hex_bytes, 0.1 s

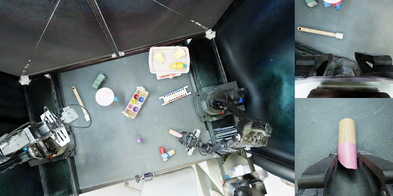R 190 988 -132, -75 58 32, 40 1 92, 25. L -359 750 -58, 8 100 6, 61 0 -80, 45. Camera 1002, 0 100 9, 100 0 0

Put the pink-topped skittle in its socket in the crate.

8867F879E800800800FFF8008008008008008003D6
